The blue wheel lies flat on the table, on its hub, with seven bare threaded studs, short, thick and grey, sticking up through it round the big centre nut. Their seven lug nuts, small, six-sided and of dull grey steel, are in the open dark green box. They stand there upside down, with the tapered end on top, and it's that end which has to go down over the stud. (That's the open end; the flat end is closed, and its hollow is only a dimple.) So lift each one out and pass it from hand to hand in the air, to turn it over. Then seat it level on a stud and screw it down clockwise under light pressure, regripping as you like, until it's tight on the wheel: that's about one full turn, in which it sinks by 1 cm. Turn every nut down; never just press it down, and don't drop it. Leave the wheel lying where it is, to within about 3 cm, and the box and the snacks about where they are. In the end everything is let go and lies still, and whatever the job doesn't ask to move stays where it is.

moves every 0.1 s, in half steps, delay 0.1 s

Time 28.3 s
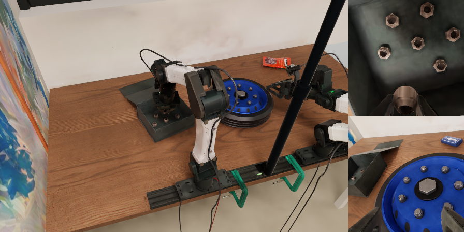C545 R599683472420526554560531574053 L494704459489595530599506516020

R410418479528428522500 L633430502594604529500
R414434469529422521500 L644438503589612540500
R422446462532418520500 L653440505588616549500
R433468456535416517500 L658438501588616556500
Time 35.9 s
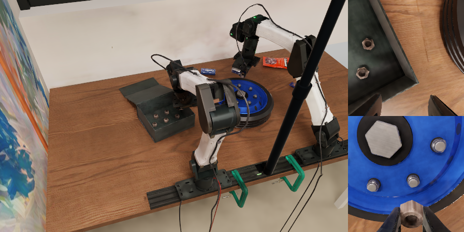C545 R583698508497600498415499553020 L516701461518591538596476511041

R508510506502494494500 L418574516404404504500
R508506503 L442588513427432507500
R506506502 L461594514451458507500
R506506499 L478570507472478505500
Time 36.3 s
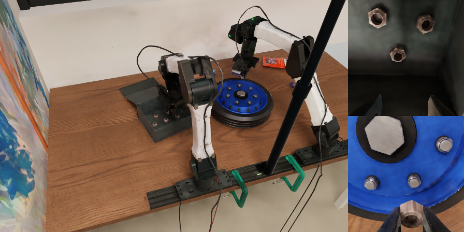C545 R583699509499600498413500549020 L506714462513599494582493556041

R506506499 L485548507483488503500
R506506499 L490524508493492503500
R504506498 L491512509498494503500
R504506498 L493506510499494502500
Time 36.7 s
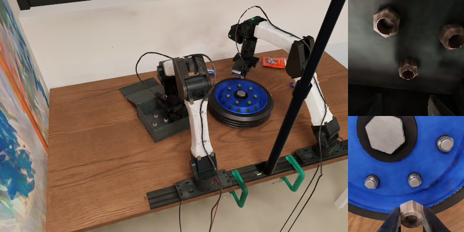C545 R583699509500600499413501549020 L505722462513598485579499561041

R504506498 L493506510
R502504497 L493506510
L494506508
L495504507
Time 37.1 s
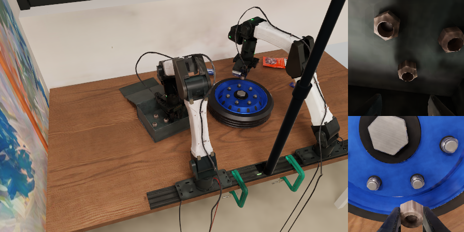C545 R584700509501600498413502549020 L505722463513598485579499562041

L497502505
hold
hold
hold
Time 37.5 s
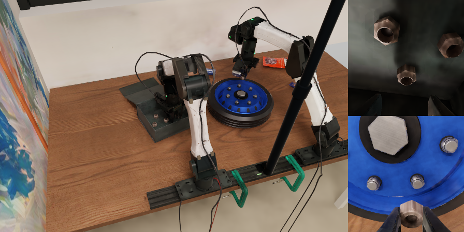C545 R584700509501600498413502549020 L504723463513598485578500563041

hold
R493508503500498500500 L501514498
R487516505 L505528496
R488520504 L505536496
R489524505 L505542489
R493520503 L506540485
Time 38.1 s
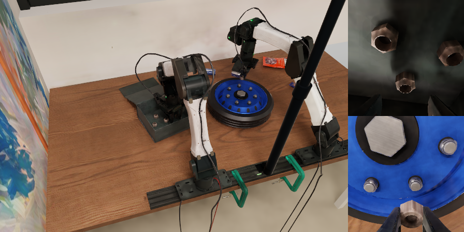C545 R583701509501600498412501548020 L504725464512598486578500563041

R497518500 L506532485
R497514500 L504524491
R497512500 L503520495
R497512500 L503516495
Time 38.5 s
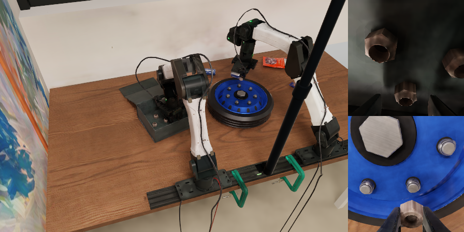C545 R583702509501600498412501548020 L504728464513598484578500563041

R497512500 L502512497
R497512500 L501508498
R497510500 L501508498
R497506500 L501508498
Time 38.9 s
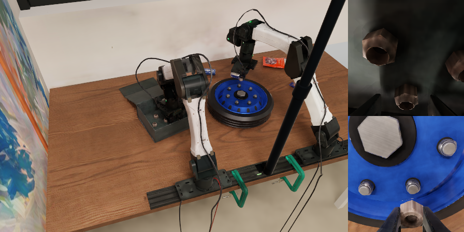C545 R583703509501600498412502548020 L504729464513598484577500563041

L503508495
L503506492
L503506492
L503504495
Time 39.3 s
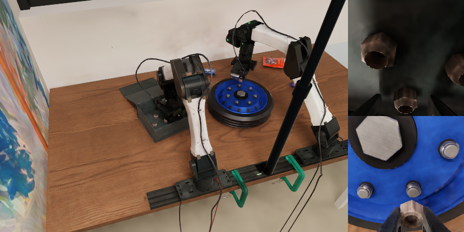C545 R582704509501600497412503548020 L504730464513598484578500563041

hold
hold
hold
hold
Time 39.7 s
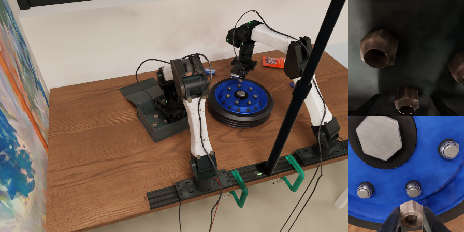C545 R582704509501600497412503548020 L504730463513598484577500563041

hold
hold
hold
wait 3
R501514498 L500498500502500501471
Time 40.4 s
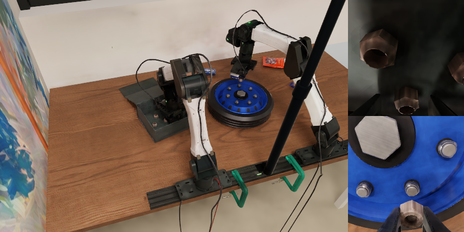C545 R582703509501600498412502548020 L505730463513598484578500563041

R502526497 L500498500500500500471
R504536491 L500498500500500500486
R509530487 L499496502502500501493
R505518489 L499484502502500501493
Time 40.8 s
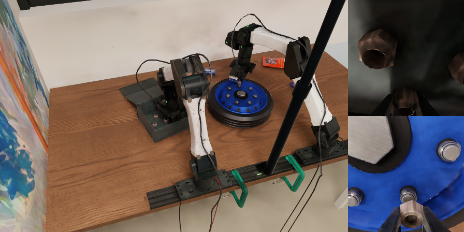C545 R582708510501600498412502548020 L505731463513598484578500563020

R508516489 L499472502500500500493
R509520487 L497430505509500504490
R509524487 L495388511521500508490
R510524485494546498500 L491352523540500513504
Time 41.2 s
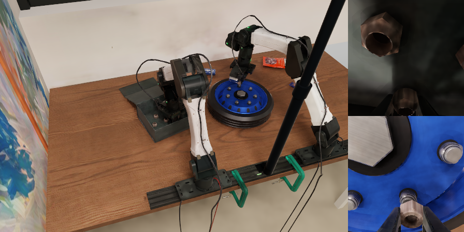C545 R582709510500600500412500548020 L505728461514597481578501563020

R510526485494592498500 L489332529551500518500
R509528487492630497500 L491356523547500516490
R509528487491650499500 L494388515537500514490
R508528486490660500500 L496432509521500508504
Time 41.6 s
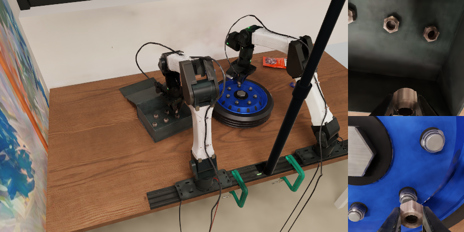C545 R582709510500600502436499577020 L504707464506600503578493562020

R505528486492666501500 L497458505512500504500
R503528485490668503500 L497470505508500503490
R501528484490670503500 L498470506508500503490
R500528483489670505500 L497472505508500503504
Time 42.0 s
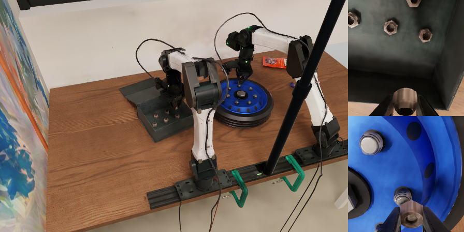C545 R582708510501600503507497600020 L504704464505600507578492562020

R499528484491670506500 L497470505508500503500
R496528485491670506500 L497472508508500503490
R496526485491670506500 L497476508508500503490
R496526488491670506500 L497488505506500502504
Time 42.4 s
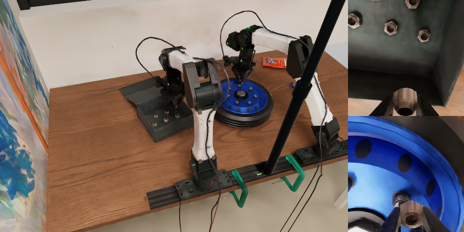C545 R582708510502600504576496565020 L504702464504600509578491562020

R496526488491670506500
R495526489491670506500 L500502497498500499490
R497526490491670506500
R496526492492670504500 L500502500500500500504
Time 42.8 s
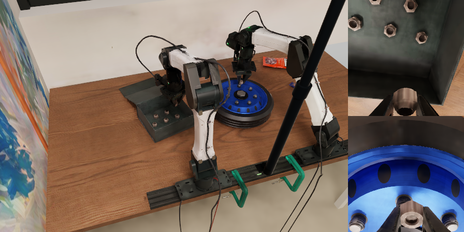C545 R581708510503600503600497491020 L504700465504599510578491562020

R496524495492670504500
R495522497493670503500 L500502500500500500490
R497518498493672503500
R497518498494626501500 L500502497498500499504
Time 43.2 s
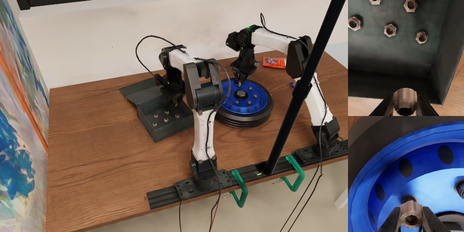C545 R581708510503600501563499423020 L504700465504599510578491562020

R500520497494580501500
R500518497496542499500 L500502500500500500490
R501518496496524499500
R502518497496514499500 L501502498498500499504
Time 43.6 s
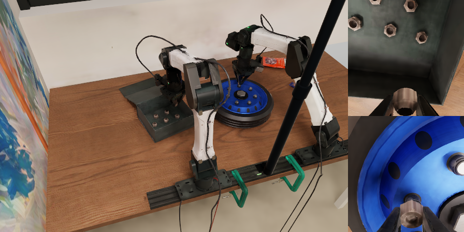C545 R580709511502600500529500404020 L504700465504599510578491562020

R502518497496510499500
R502518497496506499500 L500502500500500500490
R502518497496504499500
R502518497 L500502500500500500504
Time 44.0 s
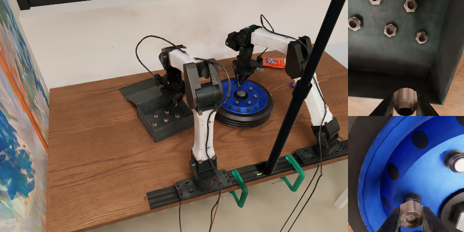C545 R580709511502600500524500403020 L504700465504599510578491562020

R502518497
R502518497 L501502498498500499490
R502518497
R502518497 L500502500500500500504
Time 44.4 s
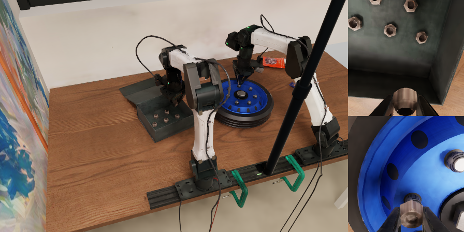C545 R580709511502600500523500403020 L504700465504599510578491562020

R504500498497454498500 L507490505520516502500
R504484498497408498500 L514478505540532501490
R503480500497370498500 L525458503566556510490
R503478502498348499500 L535444502583576517504
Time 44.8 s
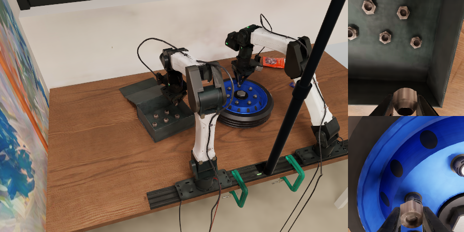C545 R580709511502600499543498410020 L505699466502597524583485553020

R505472503502338501500 L542442500587588529500
R505466506505334503500 L549450500585594540490
R504460508505330503500 L556460500580596553490
R504456508507330505500 L563466498576596563504
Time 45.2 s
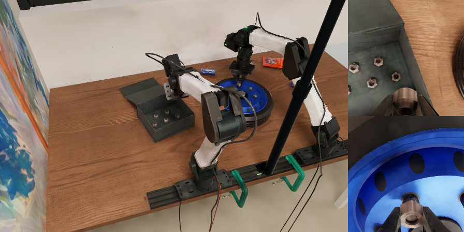C545 R579709509502600496593496463020 L508688468504572569599487509020

R503456510507330505500 L570470498573594570500
R504454508507330505500 L572472499573590578490
R504454508507330505500 L577478498571588584490
R504456508507328505500 L579486495571586586490
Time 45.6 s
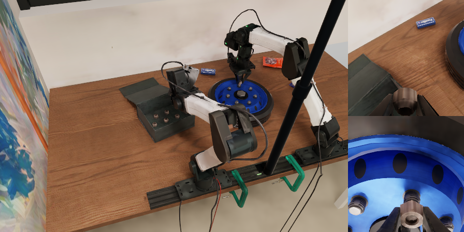C545 R580708508502600496592500540020 L515681470517540590590530469020

R504456508507328505500 L582490494572582589504
R506456509507328505500 L583498492572580592500
R507456507507330505500 L583510492573576590490
R507456507507330505500 L585512491576574590490
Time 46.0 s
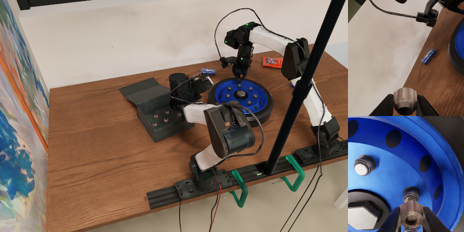C545 R580706508501600496535503593020 L524674472540513591549581467020

R508456506507330505500 L575518487565562575504
R507454507507330505500 L567518484552552561500
R510456507507330505500 L546518483532534537490
R509456509507330505500 L529516486517522521490
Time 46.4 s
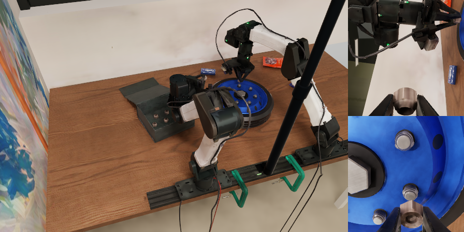C545 R581704509501600496458504591020 L533674472561502579507599492020

R507472507505376503500 L520514489508514510504
R503486507506420502500 L515514493502510504500
R504492505506458502500 L512514494499508502490
R506494499504476501500 L511514495497508500490
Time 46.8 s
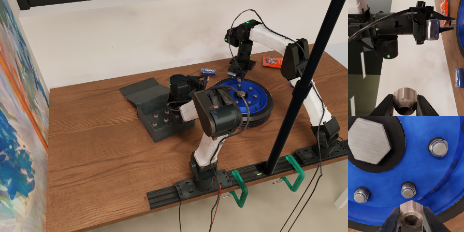C545 R581704510501600496416503555020 L535674472565502576500600498020

R508484496503484500500 L509512494497506500504
R507474497504488501500 L505510496
R506468499506490502500 L504506498498502499490
R506468499506492502500 L501506498
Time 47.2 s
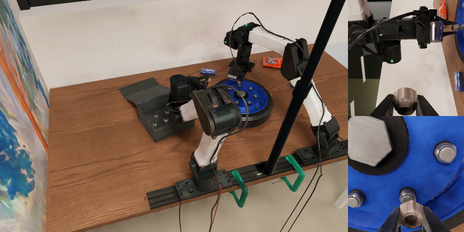C545 R581707510502600495414504550020 L536675471567502574500600498020

R507468497506492502500 L501506498498500499504
R508468499506492502500
R506468499506494502500 L500498500500498500490
R503466502508496503500
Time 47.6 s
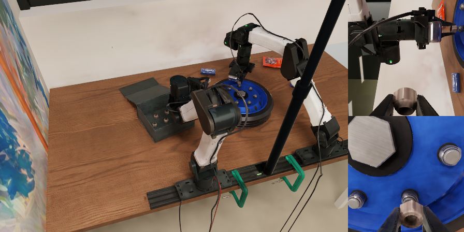C545 R581708509502600494413505548020 L536676471567502574500600497020

R500468503508498503500 L499498502500498500504
R500474503505500503500
R499488502 L497498500500498500490
hold
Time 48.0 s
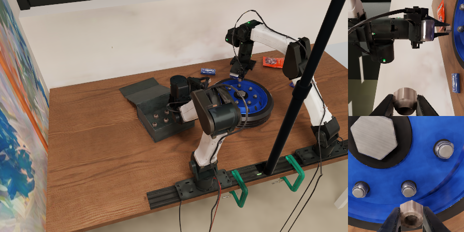C545 R581704510501600497412502547020 L536676471567502574500600497020

L497498500500498500504
hold
R504512498 L500498500500500500490
R507524493 L500498500
